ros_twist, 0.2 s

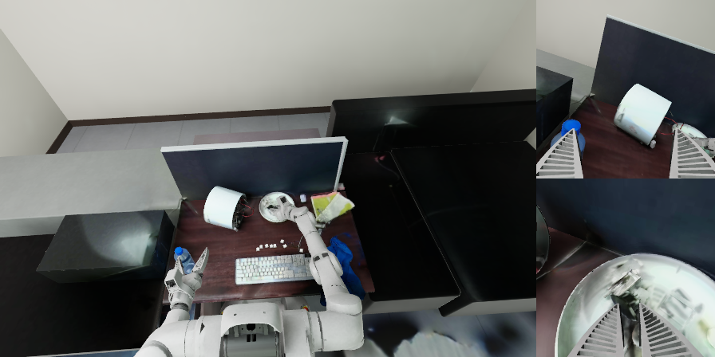R 750 -90 24, 62 39 -68, 53 -85 0, 22. L 360 270 293, 94 2 -35, 13 -95 30, 118. Camera -127 -43 1339, 65 -2 -76, -5 -100 -3

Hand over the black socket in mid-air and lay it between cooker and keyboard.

right_twist: {linear: {x: 0.000, y: 0.000, z: 0.000}, angular: {x: 0.01, y: -0.01, z: 0.01}}
right_gripper: {position: 0.012}
left_twist: {linear: {x: 0.000, y: 0.000, z: 0.000}, angular: {x: 0.00, y: 0.00, z: 0.00}}
left_gripper: {position: 0.118}
